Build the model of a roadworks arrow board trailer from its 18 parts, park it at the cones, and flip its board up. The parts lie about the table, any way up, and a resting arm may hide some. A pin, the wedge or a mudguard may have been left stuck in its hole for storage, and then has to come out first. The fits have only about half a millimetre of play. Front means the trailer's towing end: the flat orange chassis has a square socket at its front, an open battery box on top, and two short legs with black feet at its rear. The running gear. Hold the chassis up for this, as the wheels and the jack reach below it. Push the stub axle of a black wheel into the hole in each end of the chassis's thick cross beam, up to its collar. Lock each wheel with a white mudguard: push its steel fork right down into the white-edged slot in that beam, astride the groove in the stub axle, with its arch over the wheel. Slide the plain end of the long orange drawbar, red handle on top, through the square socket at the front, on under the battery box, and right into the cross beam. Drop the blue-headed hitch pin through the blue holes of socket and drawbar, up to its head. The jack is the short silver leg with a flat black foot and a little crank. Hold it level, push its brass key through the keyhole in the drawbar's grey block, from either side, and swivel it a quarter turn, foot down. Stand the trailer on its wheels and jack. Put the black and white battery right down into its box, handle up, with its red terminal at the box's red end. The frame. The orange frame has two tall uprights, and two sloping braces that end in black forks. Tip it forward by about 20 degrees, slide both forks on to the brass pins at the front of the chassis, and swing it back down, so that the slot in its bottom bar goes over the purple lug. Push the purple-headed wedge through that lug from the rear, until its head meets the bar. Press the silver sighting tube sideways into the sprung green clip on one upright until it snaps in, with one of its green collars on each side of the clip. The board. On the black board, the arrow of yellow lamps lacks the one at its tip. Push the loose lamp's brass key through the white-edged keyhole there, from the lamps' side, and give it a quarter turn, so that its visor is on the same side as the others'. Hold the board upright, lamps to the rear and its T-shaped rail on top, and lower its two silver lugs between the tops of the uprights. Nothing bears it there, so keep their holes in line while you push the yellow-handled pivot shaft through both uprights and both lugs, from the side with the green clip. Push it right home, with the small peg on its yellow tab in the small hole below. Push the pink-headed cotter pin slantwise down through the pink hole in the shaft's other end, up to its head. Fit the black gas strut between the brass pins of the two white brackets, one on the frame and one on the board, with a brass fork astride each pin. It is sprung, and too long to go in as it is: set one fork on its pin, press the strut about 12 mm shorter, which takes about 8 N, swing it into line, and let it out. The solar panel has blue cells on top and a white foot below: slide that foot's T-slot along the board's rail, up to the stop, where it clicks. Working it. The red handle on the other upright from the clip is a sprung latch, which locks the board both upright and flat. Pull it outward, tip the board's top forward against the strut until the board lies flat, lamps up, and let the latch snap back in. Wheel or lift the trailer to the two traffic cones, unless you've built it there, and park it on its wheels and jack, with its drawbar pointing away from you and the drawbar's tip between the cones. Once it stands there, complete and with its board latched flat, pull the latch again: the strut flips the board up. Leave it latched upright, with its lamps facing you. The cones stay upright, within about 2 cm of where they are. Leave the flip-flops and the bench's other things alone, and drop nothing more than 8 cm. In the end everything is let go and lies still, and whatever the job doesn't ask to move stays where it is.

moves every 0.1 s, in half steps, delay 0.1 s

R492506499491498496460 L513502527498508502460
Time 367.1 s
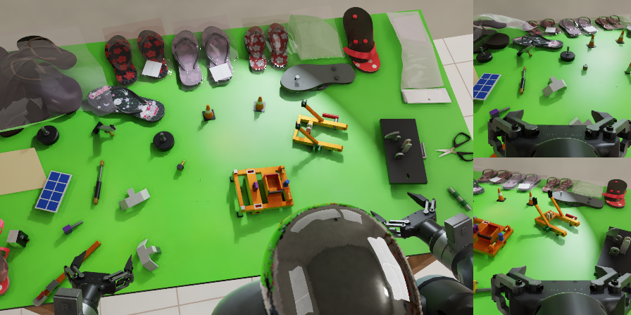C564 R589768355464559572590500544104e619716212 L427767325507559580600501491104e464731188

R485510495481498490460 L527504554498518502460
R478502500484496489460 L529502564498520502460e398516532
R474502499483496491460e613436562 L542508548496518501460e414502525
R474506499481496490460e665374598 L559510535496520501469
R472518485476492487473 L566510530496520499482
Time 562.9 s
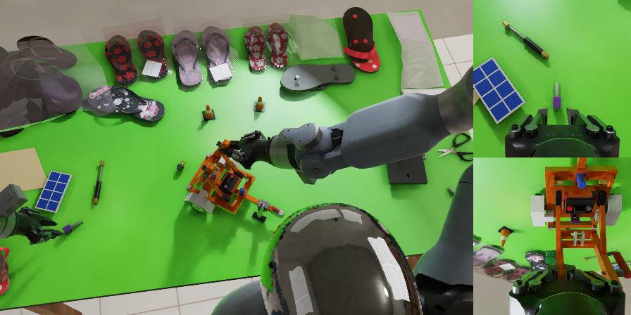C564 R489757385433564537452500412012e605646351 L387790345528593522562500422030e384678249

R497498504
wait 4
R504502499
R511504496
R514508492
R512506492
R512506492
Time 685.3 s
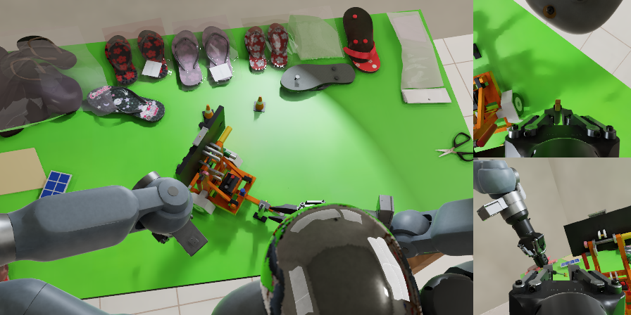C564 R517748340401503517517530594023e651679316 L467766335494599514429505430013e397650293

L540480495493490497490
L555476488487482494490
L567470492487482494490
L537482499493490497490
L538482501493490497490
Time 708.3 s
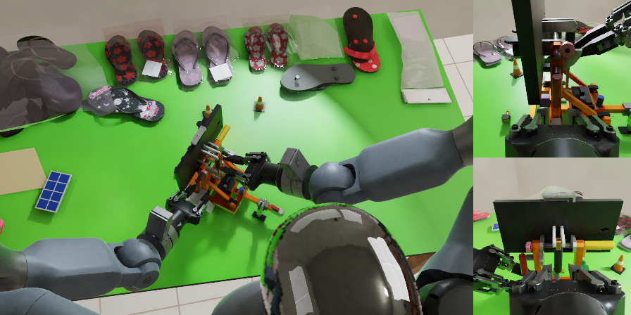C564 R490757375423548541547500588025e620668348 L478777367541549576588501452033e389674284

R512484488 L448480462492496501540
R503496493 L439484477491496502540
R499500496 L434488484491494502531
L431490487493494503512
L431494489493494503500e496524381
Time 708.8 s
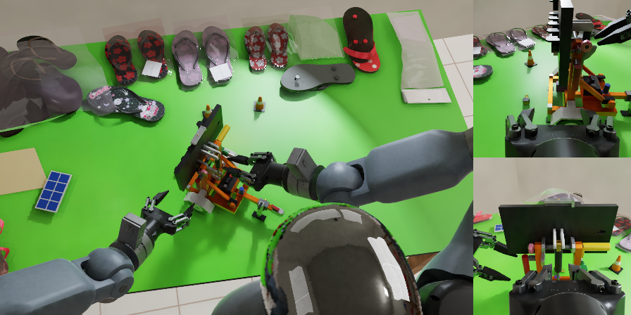C564 R492755374423548541547500588025e623666346 L463774359538556573589499455075e385672259

L428494493493494505500
L427492499493494503500
L427492501493494503500
L425496500493492505500
L425494500493492503500
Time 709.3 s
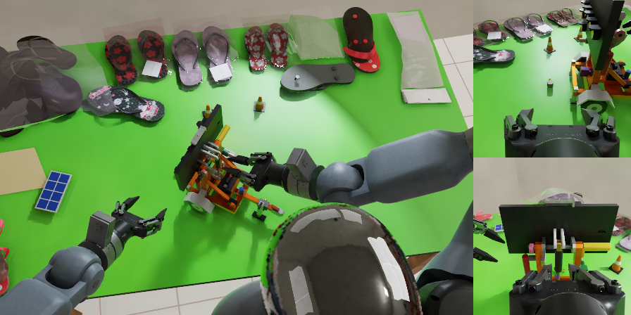C564 R492755374423548541547500588025e623666346 L445774357532564570591498459076e387681233

L425496500493494503500
L422498502493494505500
L425500500493494505500
L423502500493494503500
L423506498491494502500
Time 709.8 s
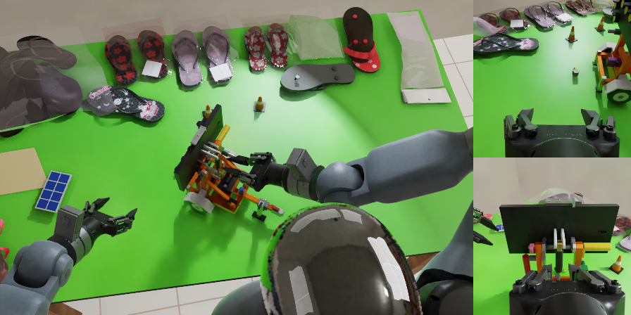C564 R492755374422548541547500588025e623666346 L427774356528569566593498463076e390686224

L421506500491494504500
L423506500491494504500
L425508498491494504500
L425508500491494504500
L423510500491494504500
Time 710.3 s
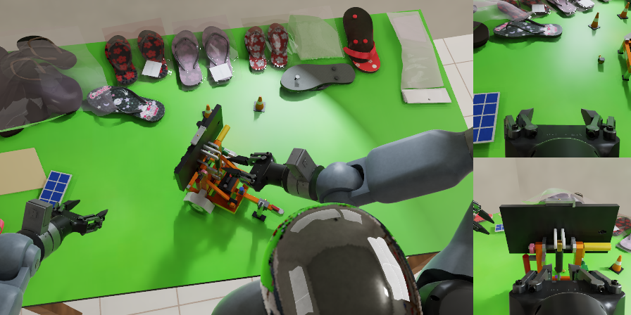C564 R492755374422548541547500588025e623666346 L408776356523575561595498468076e390685225

L422508502491494504500
L424510502491494504500
L424512504491494504500
L424512504491492504500
L426518505489492504500
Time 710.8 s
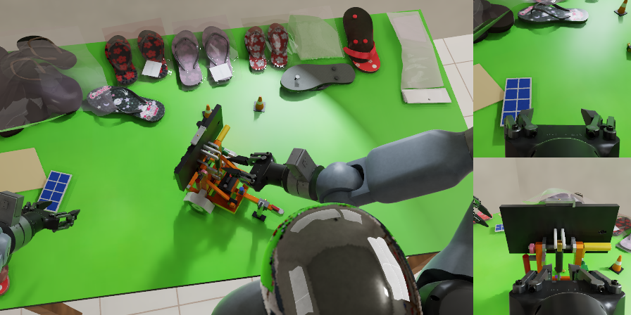C564 R492755374422548541547500588025e623666346 L390779356517581556596499472076e387682231

L434520504489494502500
L442518504491496502500
L451518499493496503500
L472512497
L484516501496498501500
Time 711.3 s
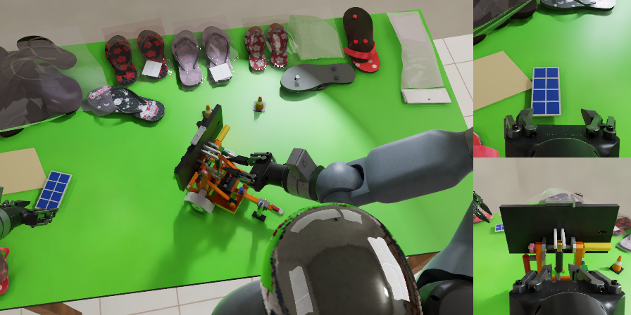C564 R492755374422548541547500588025e623666346 L377782358513585552597500476076e385677240

L491520506
L488518508498498502500
L487518502
L492514501
L492512501498498502500
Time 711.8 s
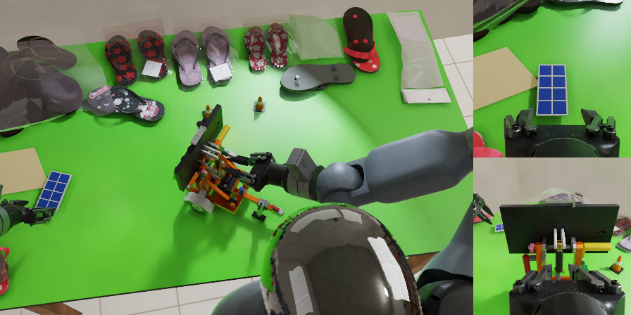C564 R492755374422548541547500588025e623666346 L375786360513585551597500477076e384675246

L494512501
L495512503
L492512501498498500500
L494508499
L496504499
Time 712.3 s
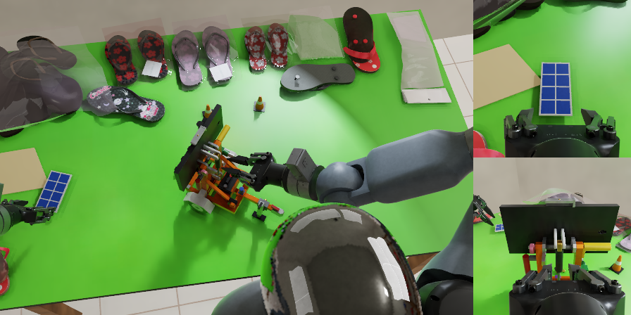C564 R492755374422548541547500588025e623666346 L374788360512586550598500478076e384673249

hold
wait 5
L501512506
L504522513
L504528513
L500530510
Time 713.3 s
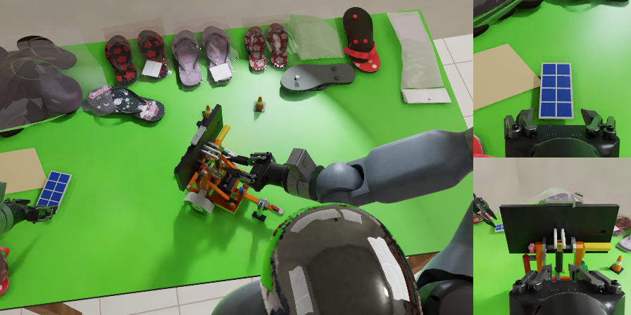C564 R492755374422548541547500588025e623666346 L375792363512586550598499478076e384673255

L500534512
L501538516
L502530513
L499518506
L497506504498500500460
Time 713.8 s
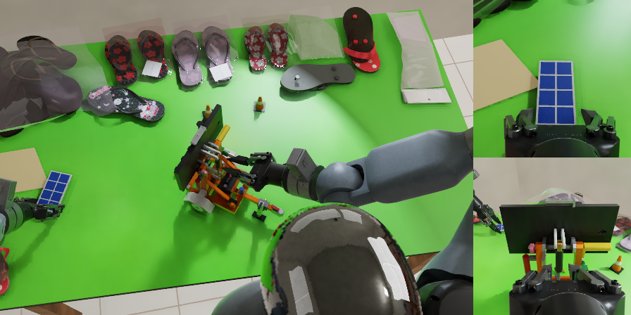C564 R492755374422548541547500588025e623666346 L376799366512586549598499478076e384672264

L499500504500502500460
L498498502500500500460
L500500500500500500460
L500498502500500500460
L500498502500500500460
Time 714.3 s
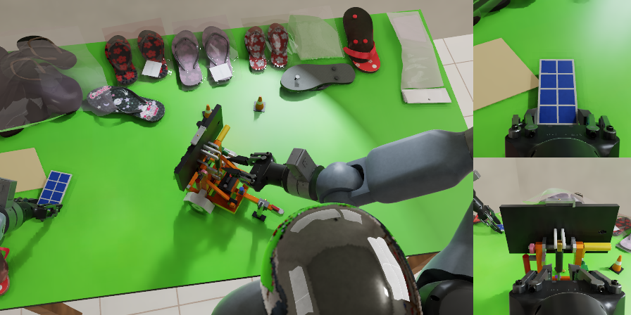C564 R492755374422548541547500588025e623666346 L375799366512586549597499477060e384672264

L500490502
L500482500
L502458502
L504440503
L505456507
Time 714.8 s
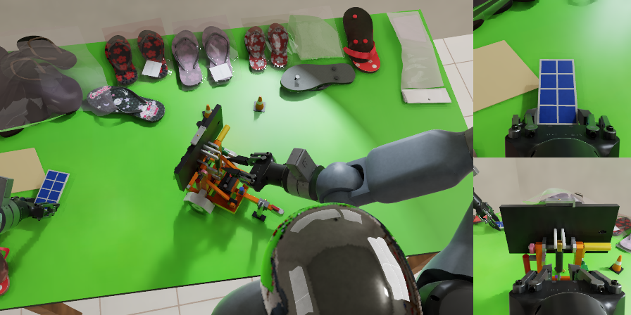C564 R492755374422548541547500588025e623666346 L375793365511587548598500478060e384671261

L507482507
L504496503
hold
hold
hold
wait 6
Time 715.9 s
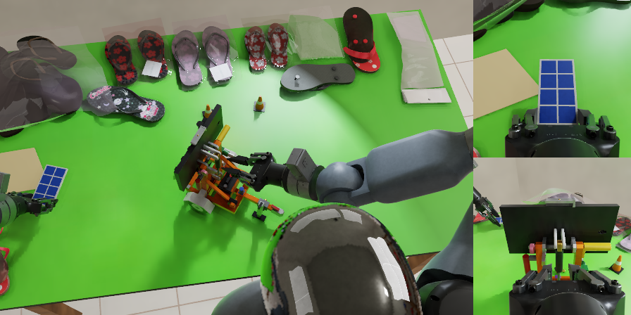C564 R492755374422548541547500588025e625666345 L375790366512586549597499477060e384671257

R513486494500500500505 L516476499500502500490
R525472486500500500505 L533450498500504500490
R531464485 L548436505502508498490
R518476489 L537458507502506498490
R493448505500502498500 L550452503502504498490
R477414514499500496500 L572436495500506500490
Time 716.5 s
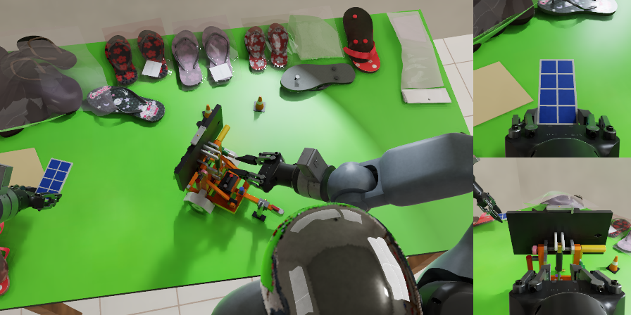C564 R496749371424550541547500588029e628662342 L383779365513587547597500475060e384672249

R459440521 L582428505502508498490
R457502523500500498500 L572440505502508498490
R463542526 L561450499
R476524520 L540468501
R480520519 L543468500500504500490
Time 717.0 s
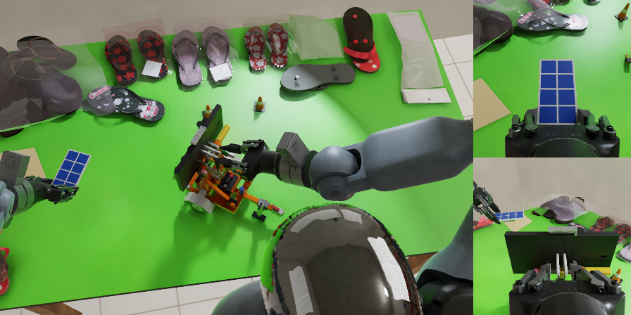C564 R487745375424552540546500589029e621659346 L399766365516586548595498470060e385673242

R472520521 L549456497
R467524524 L559446501502504500490e506428509
R480516519 L541468497e506436513
R491508515 L540474495500506502490
R494506511 L550470493
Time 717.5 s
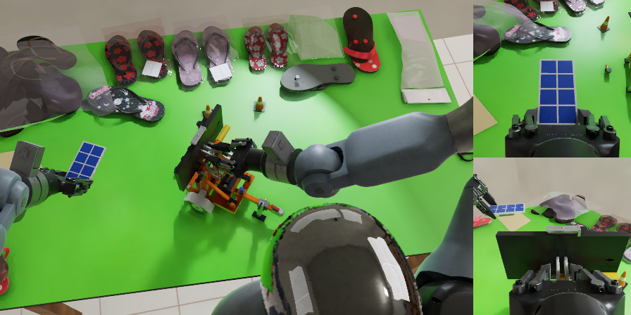C564 R481749379424552540546499589029e614661351 L409756365517586547595499468060e386660244

R492506509 L564456496500504500490e510448510
R495504507 L543470498e513438517
R499502506498500500471 L538476495498506500490
R499502504498500500471 L550474491
R499500504500500500481e506510499 L564460496500504500490e517442515
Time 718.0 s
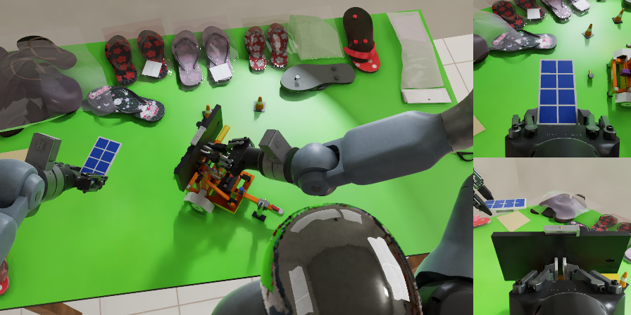C564 R480750380424552539546500589018e613662351 L422747364519587546594498466060e389650246

R500500502500502500483e506510499 L543474498e523432519
R502500502500502502483 L538478495500506502490
R502500500500500502483 L550474491
L564462494500504500490e529438518
L543476496e535430521
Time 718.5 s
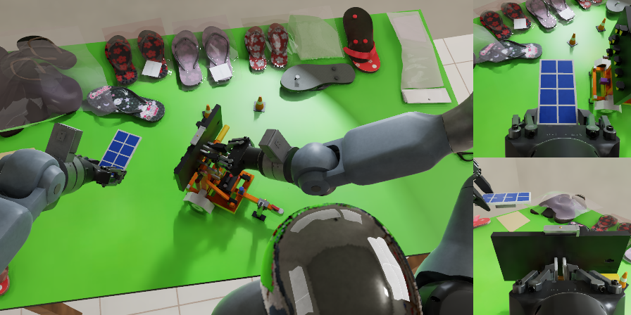C564 R480750380424552540546500589018e614663351 L435738364521586547593498463060e393638249

L538480495498504502490
L552476491496504499490
L564466496500506500490e541440518
L542482494e545436519
L540484493500504502490
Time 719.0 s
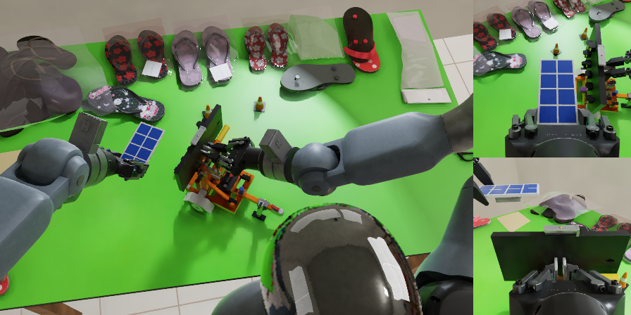C564 R480750380424551540546500589018e614663351 L447730364522586546591498459060e402623254

L554480492498504500490
L568472494500506500490e553444520
L542486496e558442519
L542502494500506502490
L552514493498506500490
